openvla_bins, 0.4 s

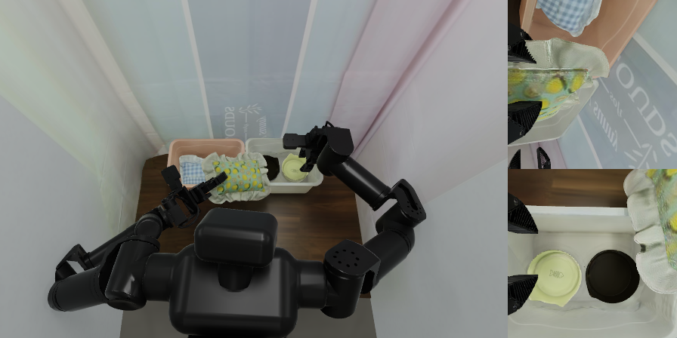R 192 -25 1257, -17 34 92, -1 -94 35, 46. L -125 32 1173, 49 -41 77, 70 -34 -63, 40. Camera 1383, 2 -39 -92

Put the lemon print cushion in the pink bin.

128 128 128 128 128 128 115 73 83 140 131 119 141 0
